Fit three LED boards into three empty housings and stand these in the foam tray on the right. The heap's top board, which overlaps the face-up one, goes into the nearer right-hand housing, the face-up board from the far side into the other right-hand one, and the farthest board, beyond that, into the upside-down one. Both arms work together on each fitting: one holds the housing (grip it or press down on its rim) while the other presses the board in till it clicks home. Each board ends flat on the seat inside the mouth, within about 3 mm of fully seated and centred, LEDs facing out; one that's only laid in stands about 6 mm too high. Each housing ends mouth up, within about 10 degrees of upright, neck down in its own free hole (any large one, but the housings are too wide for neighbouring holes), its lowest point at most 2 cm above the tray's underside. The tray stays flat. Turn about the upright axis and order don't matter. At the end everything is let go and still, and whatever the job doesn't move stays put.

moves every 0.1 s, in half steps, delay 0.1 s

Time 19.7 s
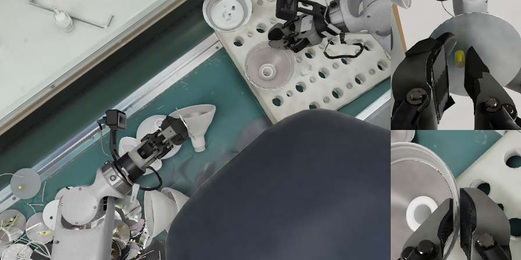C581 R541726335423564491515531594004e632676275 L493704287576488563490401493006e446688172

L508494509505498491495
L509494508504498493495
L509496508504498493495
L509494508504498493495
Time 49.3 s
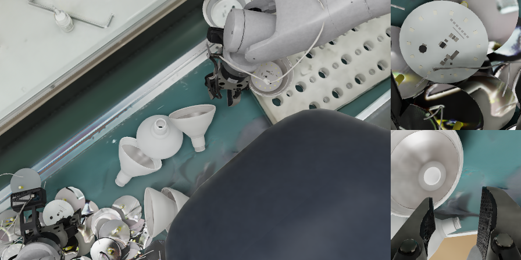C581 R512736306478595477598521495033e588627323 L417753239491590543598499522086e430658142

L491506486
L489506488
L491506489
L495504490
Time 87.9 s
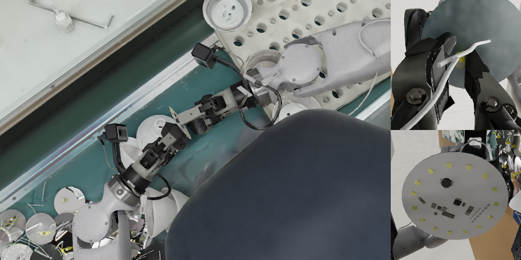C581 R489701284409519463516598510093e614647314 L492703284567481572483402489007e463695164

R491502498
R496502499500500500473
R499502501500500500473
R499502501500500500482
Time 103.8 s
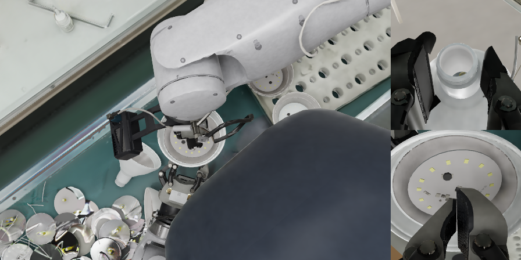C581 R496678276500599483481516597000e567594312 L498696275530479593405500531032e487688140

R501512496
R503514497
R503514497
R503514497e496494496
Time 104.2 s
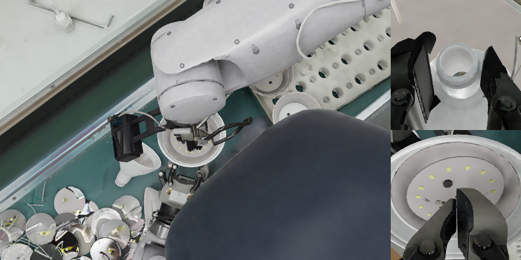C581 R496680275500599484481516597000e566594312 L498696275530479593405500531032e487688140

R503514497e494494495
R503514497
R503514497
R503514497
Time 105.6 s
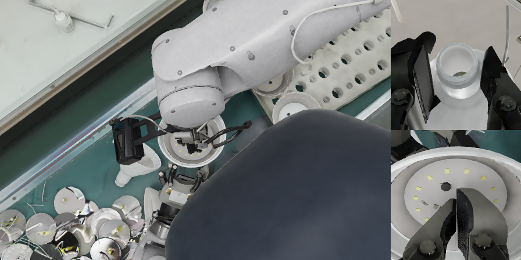C581 R497681275501599484480516597000e566593311 L498695274531478593405499531032e487688140

R495458512 L500508500
R495466509 L500508500
R496482504 L500506500
R497492503 L500504500
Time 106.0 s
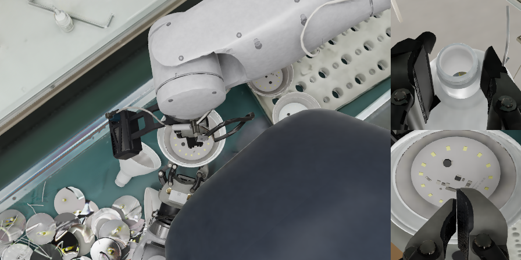C581 R496674276500599484481516597000e568591310 L498696275530479593405499531032e487688140

hold
hold
R502492504496508502500
R502484507492514503500
R504486517488524508530
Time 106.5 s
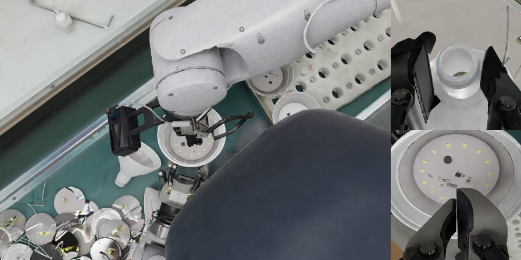C581 R496673277499598481485519597000e571592311 L498696275530479593405499531032e487688140

R509492524484530510530
R515502529482532508523
R513506530482532508506
R516508530482532508500
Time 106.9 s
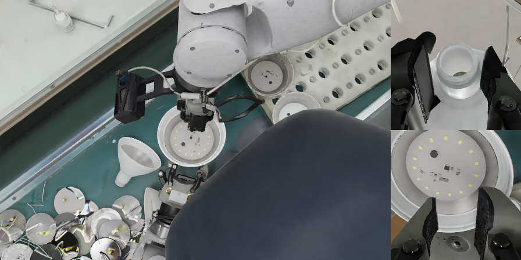C581 R498672282487595472505529596029e582596314 L498696275530479593405500531032e487688140

R516508530482534508500
R517510529483534507500
R517510529483532507500
R511514521486526507500
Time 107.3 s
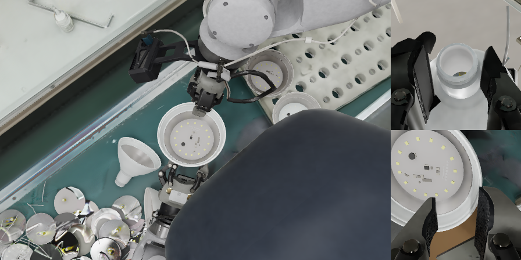C581 R500673288474590466524541588029e593602316 L498696275530479593405500531032e487688140

R507520514488520505500
R503522500492510503500
R500522494
R497520492
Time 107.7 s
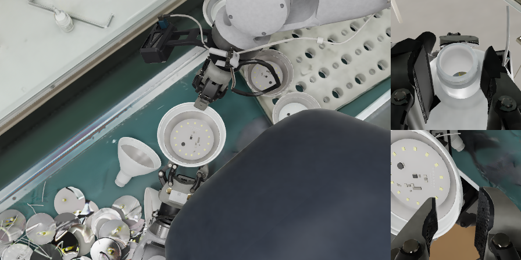C581 R500677289468587463531546583029e598606317 L498696275530479593405500531032e487688140

R498518493
R500512494
R500512494
R497514495e495514506
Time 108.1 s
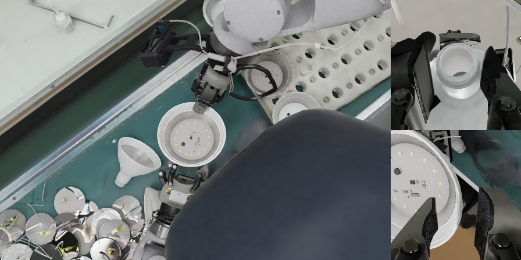C581 R500679289468587463531546583029e597607318 L498696275530479593405500531032e487688140

R498514493e493514507
R498510490
R500506494500502500471
R500504497500500500471
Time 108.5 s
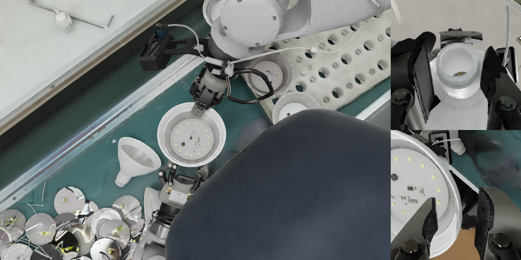C581 R499681288468587464532546583018e596609318 L498696275530479593405500531032e487688140

R501502499499500499483
R500500497499500499494
R500500497499500499494
R500500497500500500494
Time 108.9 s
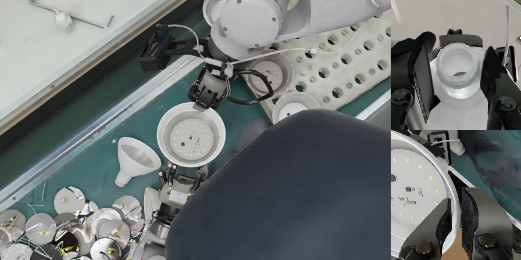C581 R499681288468588464532546583007e596609318 L498696275530479593405500531032e487688140

R501500499
R501500499
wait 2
L500500500500500500535
L500500500500500500535
L500500500500500500530
L500500500500500500511
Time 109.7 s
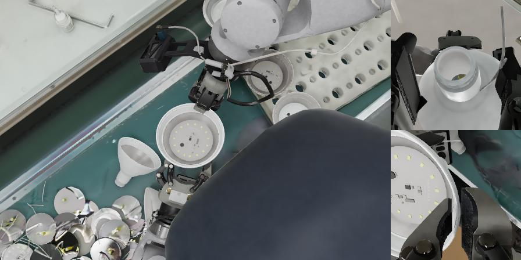C581 R499681287468587463532546583006e596609318 L498696275530479593405500531065e487688140

hold
hold
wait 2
R506502505 L496502489
R515502510 L491504476
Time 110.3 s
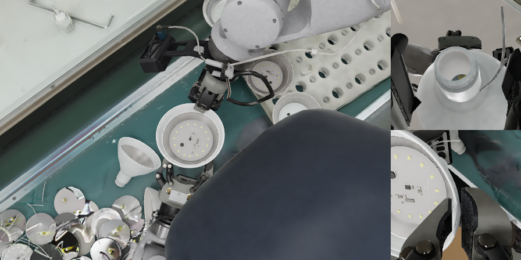C581 R500681288468587464531546583006e597609318 L498696274530479593405500531066e487687139

R532506518 L488510463
R544510523 L484512454
R553516528500504500495 L486510461
R559518530503506500495 L488508474
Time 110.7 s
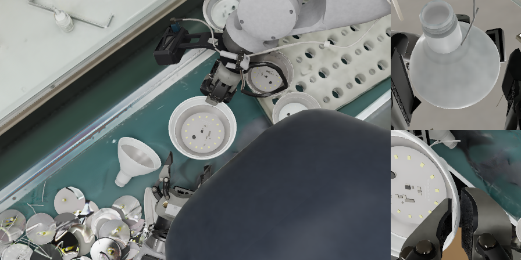C581 R507683293468588464532545583006e605613316 L496698266531479593405500531066e485685134

R561520530503506500495 L492504485
R560518529501506501495e569550476 L494504489
R559520530501506501495e568556472 L497502495
R558522528501506501495
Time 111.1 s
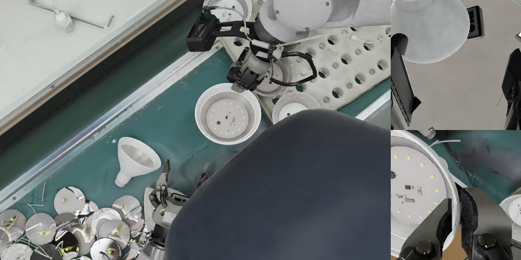C581 R520687300467589468535543583006e618620312 L495698264531479593405500531066e484683132

R557522529501506501495
R557520532501508501495
R556520536503508503495
R553520536503506503495
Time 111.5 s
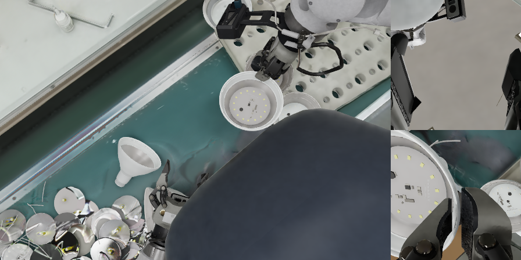C581 R532692307465589472537541583006e629629305 L495698264530479593405500531066e484683132

R552520538501506501495
R552520541501508501495
R554522542501508501495
R552522541501508501495
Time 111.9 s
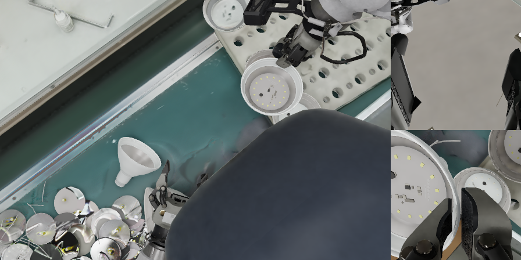C581 R542696315463590475540539583006e636637297 L495698264530479593405500531066e484683132

R552522543501508501495
R554522542504508501495
R554522542504508501495e518504471
R552522541501508501495e516494476
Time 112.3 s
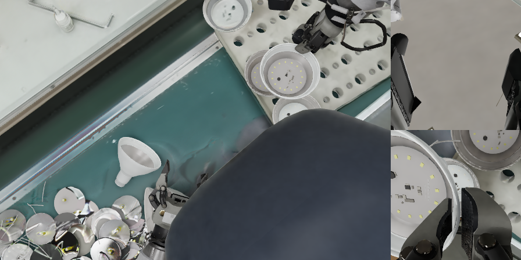C581 R553700324461590480542537583006e640642290 L495698264530479593405500531066e484683132

R555526540501508499495
R555526543501506499495
R550522546501506501495
R548522548503508500495
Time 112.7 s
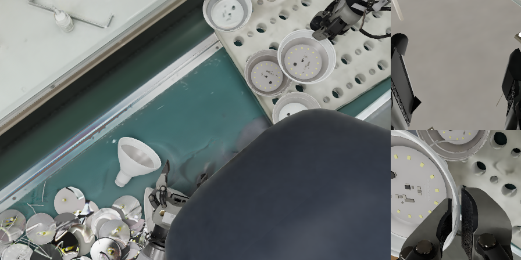C581 R563704333460590483545536582006e642641287 L495698264530479593405500531066e484683132

R547524549503508500495
R547524549503506500495e500482506
R549524551503506500495e498478509
R547526547501506499495
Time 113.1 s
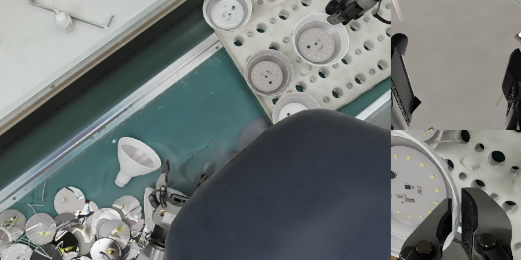C581 R573709343459590488548533581006e642640287 L495698264530479593405500531066e484683132

R541536544
R532540539503504500495
R523530523
R512530508
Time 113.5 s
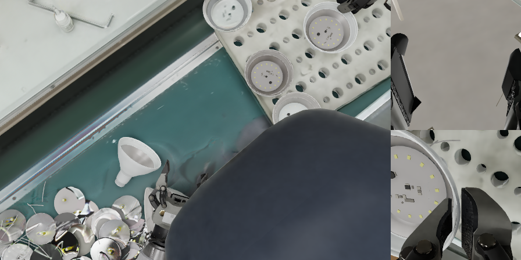C581 R580715351458590490551532580006e641639290 L495698264530479593405500531066e484683132

R503534503
R501536499
R501528499
R501520499
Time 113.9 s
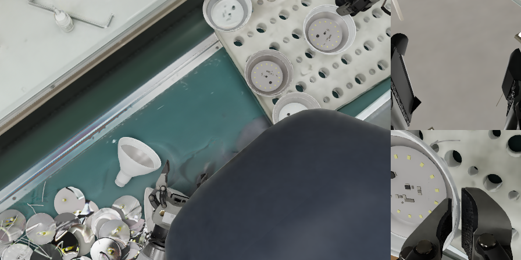C581 R580721352458590490551532580006e640638291 L495698264530479593405500531066e484683132

R500516500
R499516499
R499514499
R500514497
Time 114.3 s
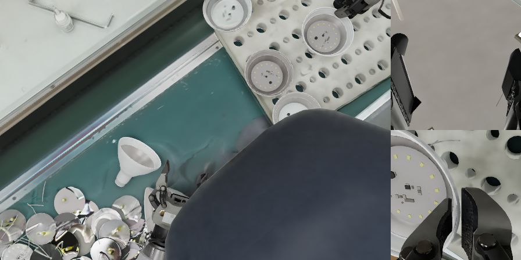C581 R580724352458590490551532580006e640638292 L495698264530479593405500531066e484683132

R500514500
R500514500
R499510499
R500504497
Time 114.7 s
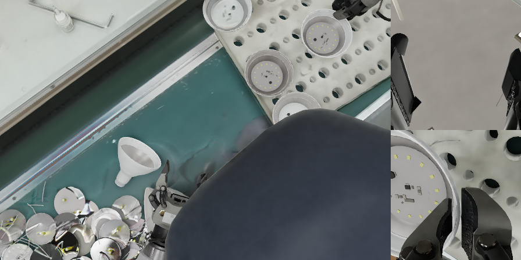C581 R580726352458590490551532580006e639638293 L495698264530479593405500531066e484683132

hold
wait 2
R499510499500500497495
R499516499
R497524497501500496495
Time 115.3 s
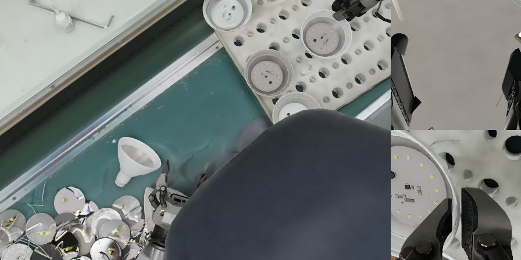C581 R580727351459591490551532580006e639638293 L495698264530479593405500531066e484683132

R501528499
R500530497501500499495
R501532499
R501520499
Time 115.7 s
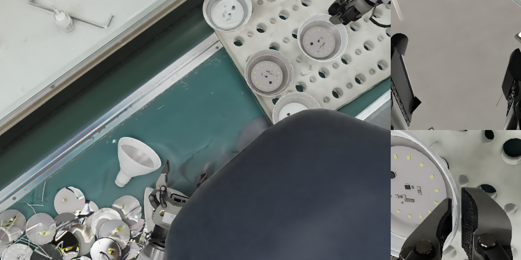C581 R580733352460591492552530580006e637637295 L495698264530479593405500531066e484683132

R501518499
R497520500
R501522499
R501516499
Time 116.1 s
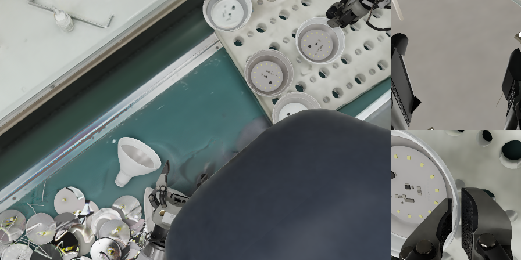C581 R580737351460591492552530580006e636637297 L495698264530479593405500531066e484683132

R500510500
R500510500
R500514500
R501516499
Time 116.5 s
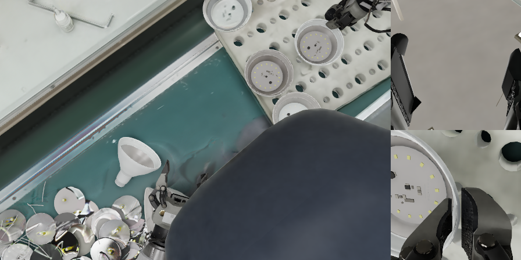C581 R580739351460591492552530580006e635637298 L495698264530479593405500531066e484683132

R500512500
R500506500
hold
hold
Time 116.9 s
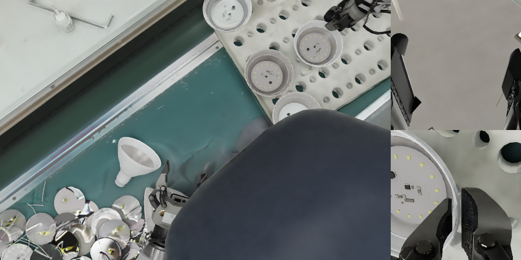C581 R580740351461592492552530580006e634637299 L495698264530479593405500531066e484683132

hold
R500502500499500499525
R500500500499500499525
R500500500500500500519
hold
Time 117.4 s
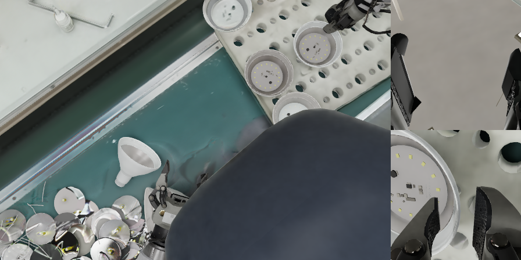C581 R580740351461592491552530580029e634637299 L495698264530479593405500531066e484683132

hold
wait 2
R507486501
R511474502
R515454508
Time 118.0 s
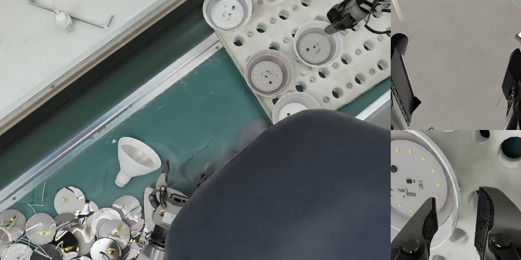C581 R582738351461592491553530580029e636637297 L495698264530479593405500531066e484683132

R517442507
R515448510
R510458509
R504476504
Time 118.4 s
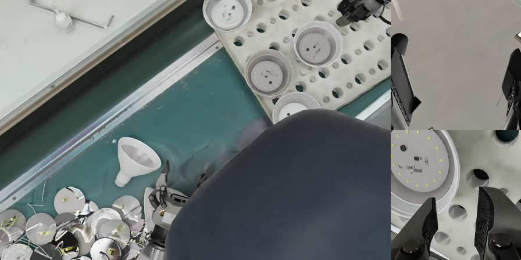C581 R586729352462592491552530580029e639638293 L495698264530479593405500531066e484683132

R497490503
R497498500
hold
R497498503
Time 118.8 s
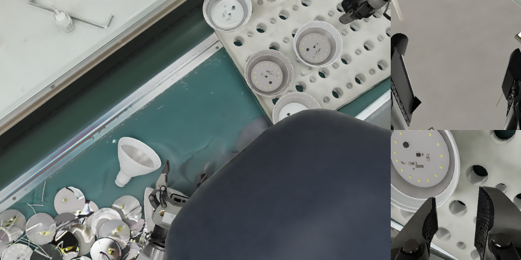C581 R586728352461592491553530580029e640638292 L495698264530479593405500531066e484683132

R497498503
hold
hold
hold
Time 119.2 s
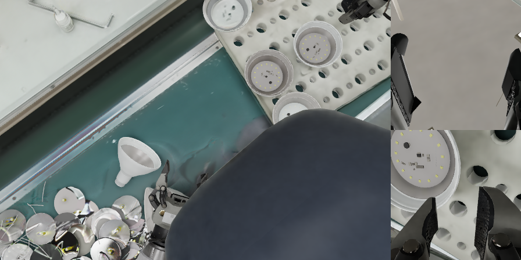C581 R585728352461592491552530580029e640638292 L495698264530479593405500531066e484683132

hold
hold
hold
hold
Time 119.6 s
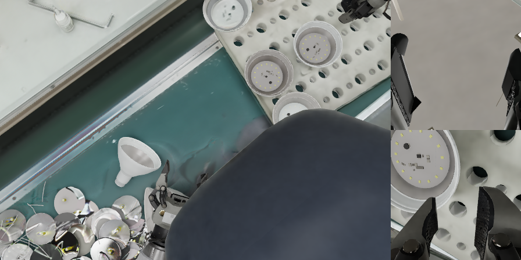C581 R585728352461592491552530580029e640638292 L495698264530479593405500531066e484683132

hold
hold
hold
hold
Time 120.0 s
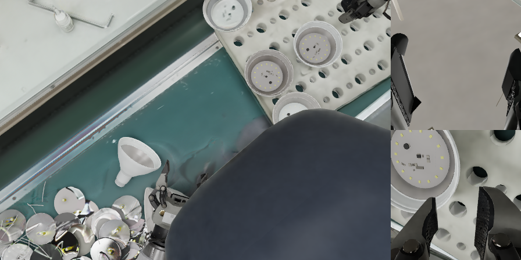C581 R585728352461592491552530580029e640638292 L495698264530479593405500531066e484683132

done
